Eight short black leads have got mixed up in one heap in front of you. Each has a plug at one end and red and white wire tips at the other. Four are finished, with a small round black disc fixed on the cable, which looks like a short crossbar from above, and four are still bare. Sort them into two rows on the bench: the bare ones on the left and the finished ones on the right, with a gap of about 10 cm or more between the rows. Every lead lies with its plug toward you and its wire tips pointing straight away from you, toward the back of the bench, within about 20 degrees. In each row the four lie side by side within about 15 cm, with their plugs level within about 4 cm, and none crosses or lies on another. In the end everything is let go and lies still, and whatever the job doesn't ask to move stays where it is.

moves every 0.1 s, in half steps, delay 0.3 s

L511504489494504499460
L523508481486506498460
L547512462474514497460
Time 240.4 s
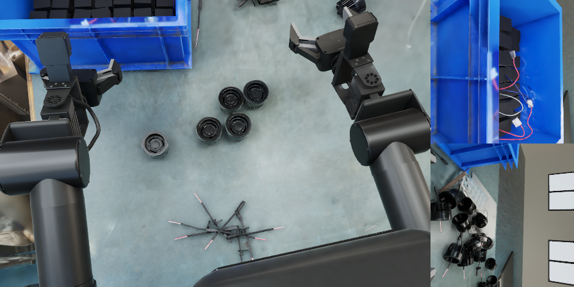C576 R551687368470524592595499531107e585657234 L434692344495559580600502504106e447656218

L567514446465520493460e467488518
L576514439462522495460e467486524
L571514437464522499466
L581516436466524500482
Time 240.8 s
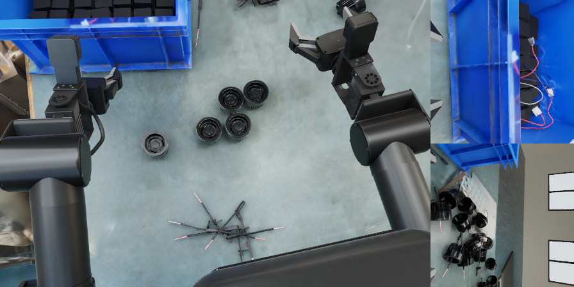C576 R551687368470524592595499531107e585657234 L444697335505574567600497496054e445655220

L583516436468524498493
L585516436472524498500
L570522430471524504500
L575526421471526506500e453466538
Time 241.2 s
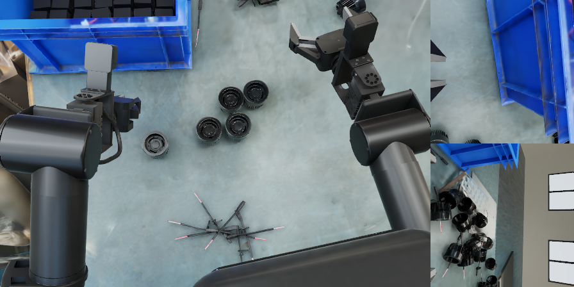C576 R551687368470524592595499531107e585657234 L462701321516588545598492480020e440652224

L577528419471526506500e475474537
L575532423475524509500
L574532431481522510500
L581534432483522508500
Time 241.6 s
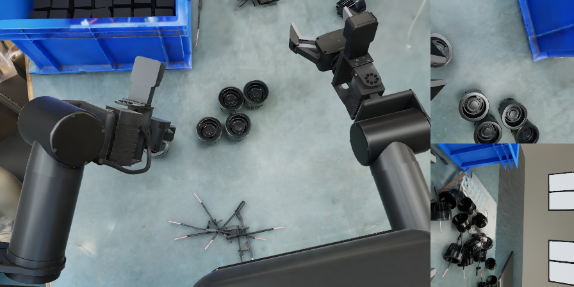C576 R551687368470524592595499531107e585657234 L475705308520594527594489468020e434648229

L581536432485522510500
L582538430488520513500
L584538430490520513500
L584540426488520515500e547506514
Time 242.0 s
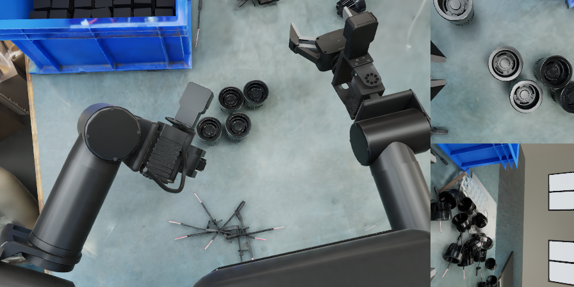C576 R551687368470524592595499531107e585657234 L489712293516598511589491456020e438648234

L580540428490520517500e548500520
L553530452496516514500
L540518469497510508500
L518508488499504506500
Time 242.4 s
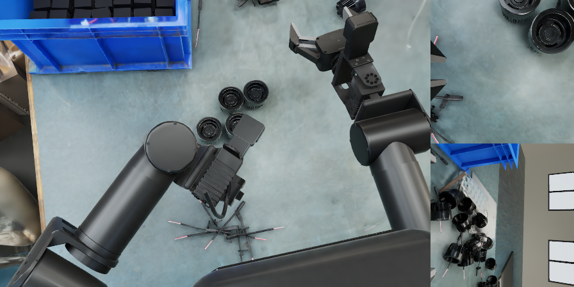C576 R551687368470524592595499531107e585657234 L505720279506600502583496445020e448650235

L509502493e497494510
L502500498e489494509
L496500503
hold
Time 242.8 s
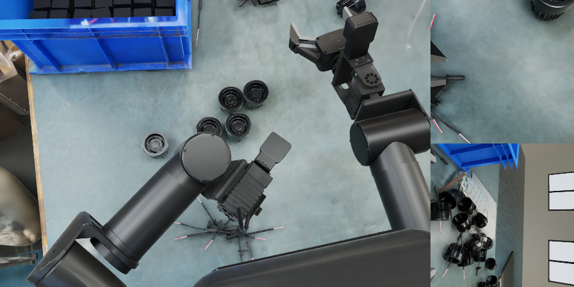C576 R551687368470524592595499531107e585657234 L512723274500600500580500440020e454650237

hold
hold
L508510503
L515518508
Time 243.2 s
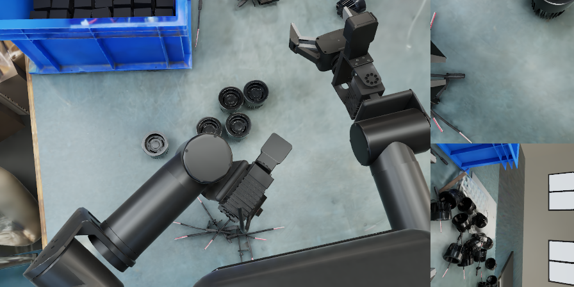C576 R551687368470524592595499531107e585657234 L512723273500600500580500440020e454650238

L515534506
L511550506e496482528
L504546501e490480531
L489536507
L489526505
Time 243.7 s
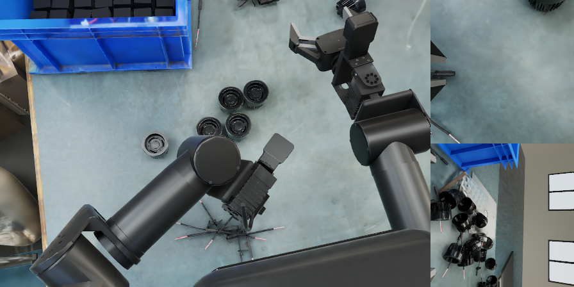C576 R551687368470524592595499531107e585657234 L516730274502600499580498440020e455649240

L496518501
L500508502500500500480
L502502502500500498480e495494509
L502500502500500498490e495494509
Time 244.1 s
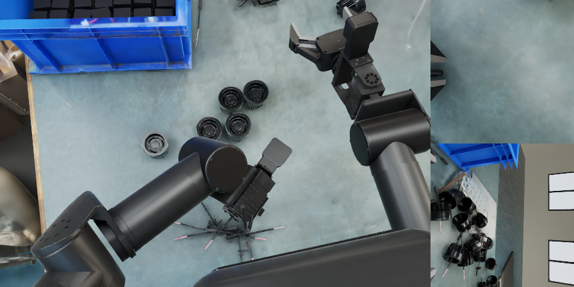C576 R551687368470524592595499531107e585657234 L514736274500600500580500440020e454647243

L496500501502502502493
L500500500500500500493
L502500500500500500493
L500492500
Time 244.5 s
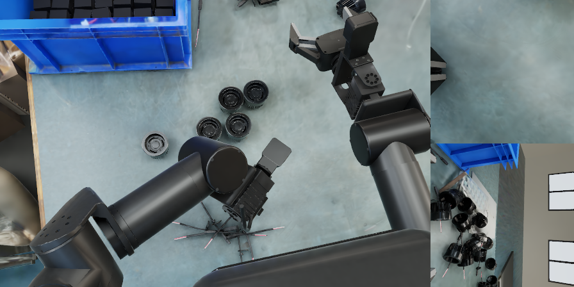C576 R551687368470524592595499531107e585657234 L514737275500600500580500440008e454646244

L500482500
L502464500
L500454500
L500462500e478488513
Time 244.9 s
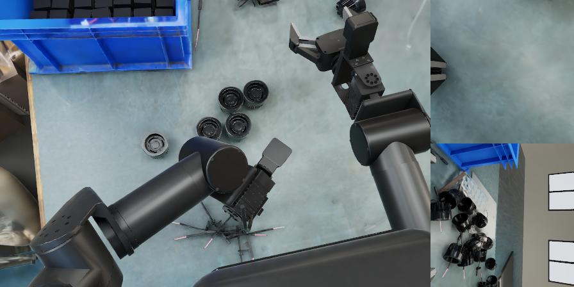C576 R551687368470524592595499531107e585657234 L514735275500600500580500439008e454646244

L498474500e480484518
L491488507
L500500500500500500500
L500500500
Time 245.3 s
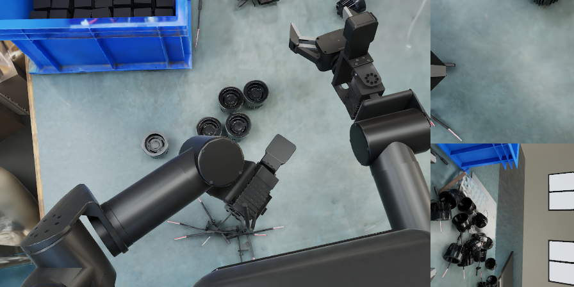C576 R551687368470524592595499531107e585657234 L515728274501600499580499440000e451645245

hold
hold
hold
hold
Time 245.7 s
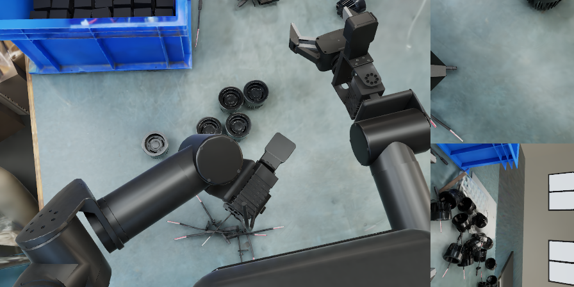C576 R551687368470524592595499531107e585657234 L514727274501600499580499440000e450644246

L498508502502506502520
L497518506502512502520
L499530504502510500516
L499538504
L498536500e511492511
L500530500e510492513
L499520504
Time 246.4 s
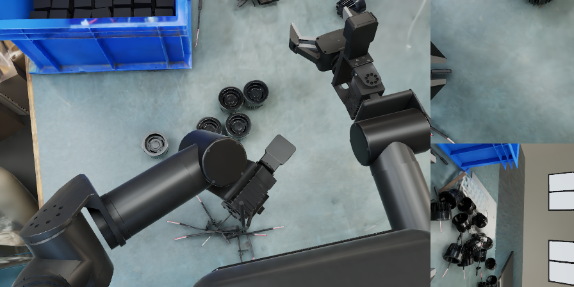C576 R551687368470524592595499531107e585657234 L514731275500600500576500435019e451643248

L500516502
L502508500500502502480
L502502500500502502480
L504500501500502500490
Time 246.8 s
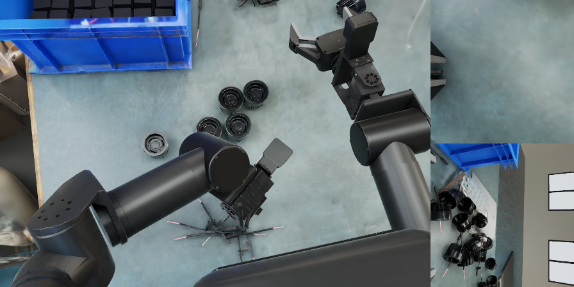C576 R551687368470524592595499531107e585657234 L513737275500600500576500435019e453642249

L500500500
hold
hold
L500492500
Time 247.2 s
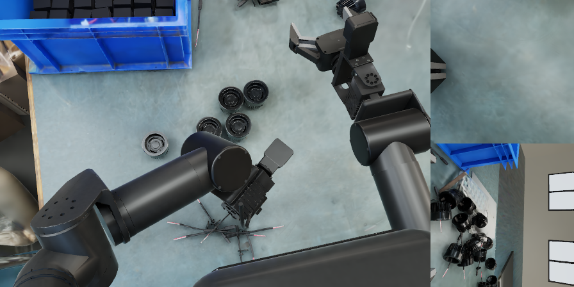C576 R551687368470524592595499531107e585657234 L514737275500600500576500435005e454642250

L500484500
L502464500
L500450502
L501456504
L499468504
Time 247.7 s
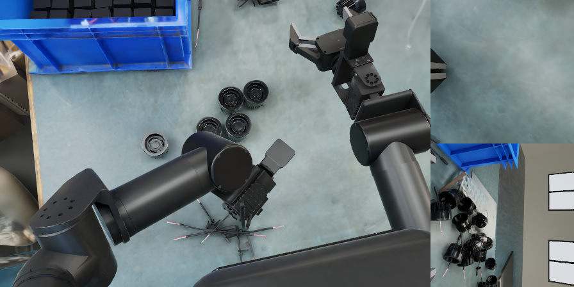C576 R551687368470524592595499531107e585657234 L514735275499600500575501434005e453642250

L498484502
L500496502
hold
hold
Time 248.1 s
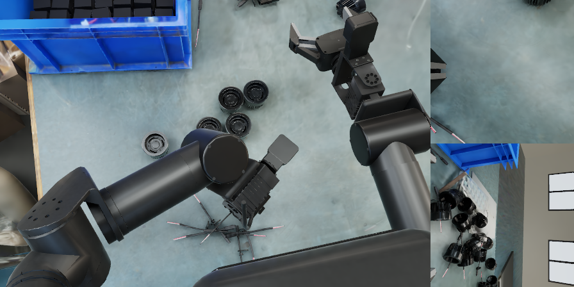C576 R551687368470524592595499531107e585657234 L514727275499600500575500434005e451642250

L484500496500510500496
L471500490498522500496
L440500480496548499496
L417498471494570497496e432438542
L399496469494580497496e417412552
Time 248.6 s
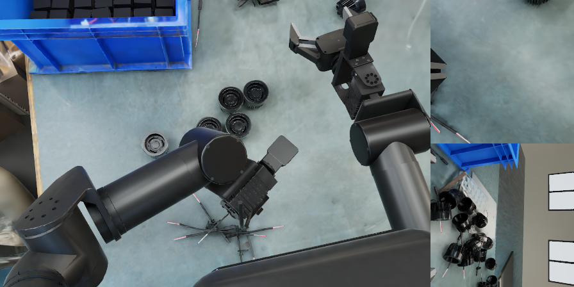C576 R551687368470524592595499531107e585657234 L512727274500600499572500430005e448640251

L388496473496584498496
L387496469495584495496
L384496465495584495496
L382496464497584496496
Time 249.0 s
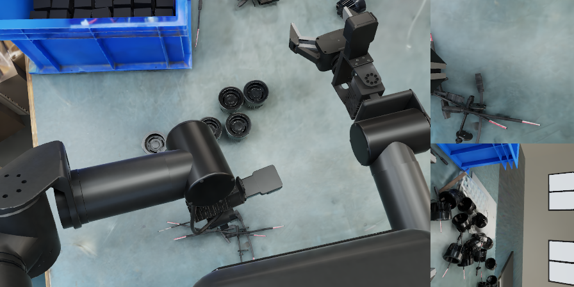C576 R551687368470524592595499531107e585657234 L498728267503600493530493405005e437628257

L382496462495582495496
L384496461493580493496
L384498463493580491496e466430498
L382500462493578489496e469444492
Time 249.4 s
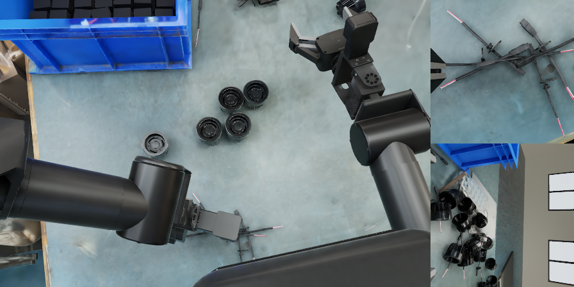C576 R551687368470524592595499531107e585657234 L476728259504599487461490408005e424607263

L384500463494578487496
L393510466496572487496
L403522471495564489496e487502490
L442532480497536496496e480528481
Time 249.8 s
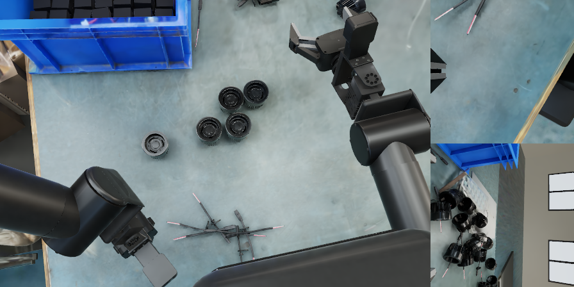C576 R551687368470524592595499531107e585657234 L455728250506598480415494448005e418596263

L475542489498508500496
L501534490
L503524492e488530482
L505512495498502498516e484518482
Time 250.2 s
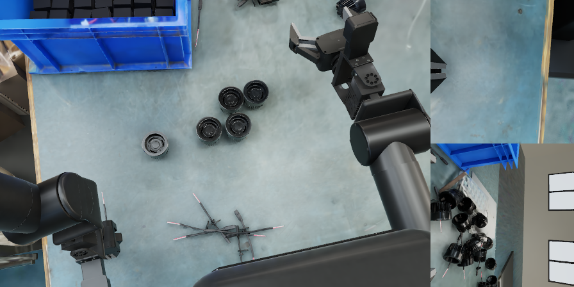C576 R551687368470524592595499531107e585657234 L442732248504597478403498474005e417595262

L503506494498498498516
L502502496500500500512
hold
L501500496
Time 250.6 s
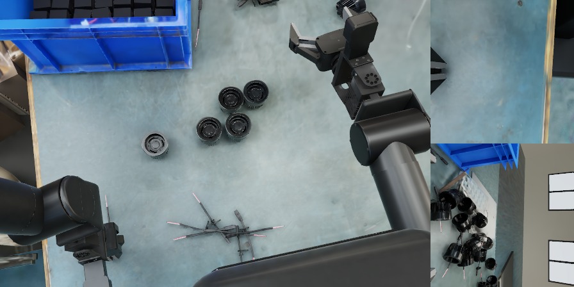C576 R551687368470524592595499531107e585657234 L442736247504597477403498476011e415600260

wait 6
L502484500
L502470500
L521448509502488500500
L539434513504478502500e456462468
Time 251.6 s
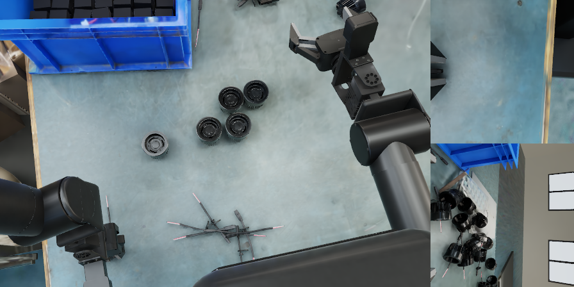C576 R551687368470524592595499531107e585657234 L442736246504597477403498476019e415600259

L576454520506464501500e464494467
L606478526508450501500
L617494515506450501500
L618502509504452499500
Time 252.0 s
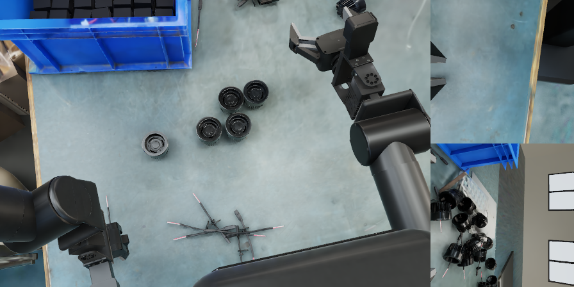C576 R551687368470524592595499531107e585657234 L450726249505598480408497461019e410596256

L620506508502450498500
L622504508502450496500
L624504506501452494500
L622504506501450494500
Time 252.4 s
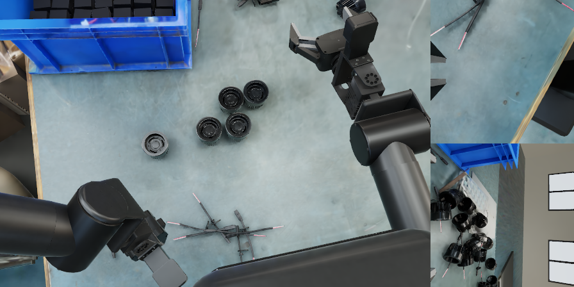C576 R551687368470524592595499531107e585657234 L469725253509599487426498432019e411604255

L624504508501450494500e559600477
L624506506499450494500
L625506504497448492500
L625504504497448492500
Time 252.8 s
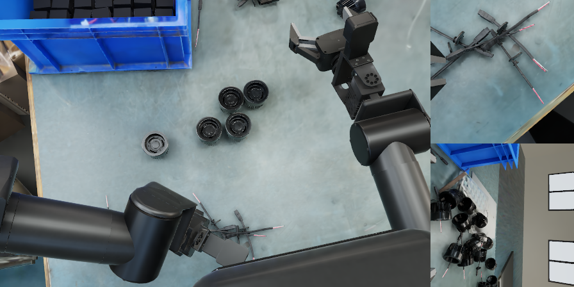C576 R551687368470524592595499531107e585657234 L492726257514599494456501410019e421620254

L623504504495450489500
L621504502495452489500
L589504499495464491500
L564504490495476493500
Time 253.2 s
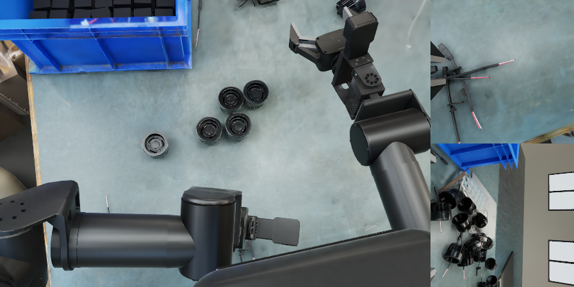C576 R551687368470524592595499531107e585657234 L515727261519598501492503400019e436638247

L527504495496488498500
L515500494
hold
hold
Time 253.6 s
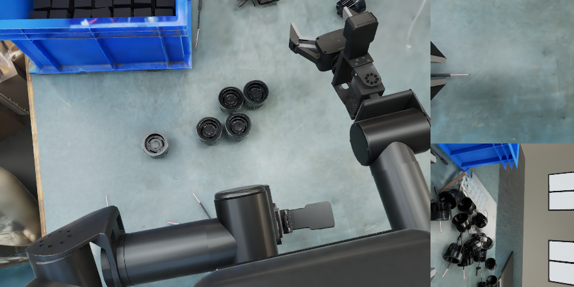C576 R551687368470524592595499531107e585657234 L530727262523597504515501401019e449649238

hold
L500506498500500502500
L496514498499500504500
L498526498
L500534498499502504500
L501534496
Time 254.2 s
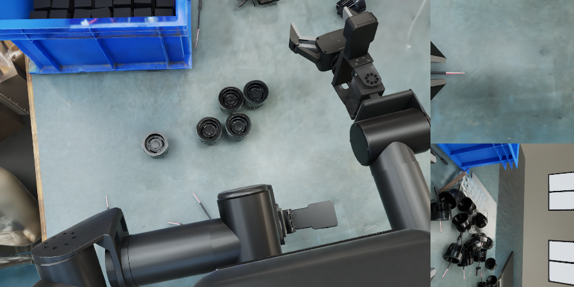C576 R551687368470524592595499531107e585657234 L530729261522597504516500401019e451649238

L504528499
L502520498
L502516498
L502508498500500500481
